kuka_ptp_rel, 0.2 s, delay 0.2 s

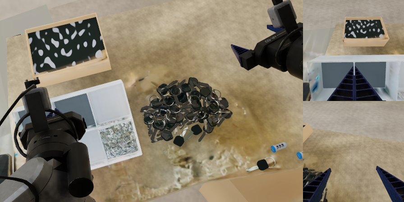R joints -23 -38 -10 -104 -47 67 -96, 538 -313 125, 78 23 -58, 27 -96 -1, 103. L joints -39 46 -39 -126 11 88 26, 480 162 119, 79 2 -62, 2 -100 0, 2. Camera 158 36 854, 36 -10 -93, -27 -96 0

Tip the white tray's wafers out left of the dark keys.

L: PTP_REL {A1 5.08, A2 -0.23, A3 -4.81, A4 -1.53, A5 -15.81, A6 -1.90, A7 -4.79}
L: GRIP(0.0)
